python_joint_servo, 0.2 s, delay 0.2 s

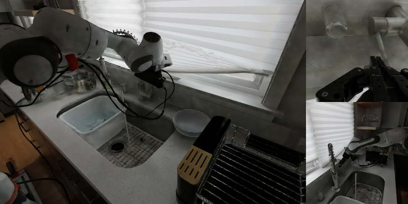R joints -26 28 26 -91 16 142 -23, 788 -8 155, 44 31 -84, -17 95 26, 1. Camera 136 -553 543, 64 56 -52, 65 -76 -1
arm.servo_j([-0.462, 0.491, 0.456, -1.580, 0.278, 2.479, -0.402])
arm.gripper.move(0.001)

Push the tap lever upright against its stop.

arm.servo_j([-0.434, 0.527, 0.435, -1.539, 0.260, 2.452, -0.395])
arm.gripper.move(0.000)
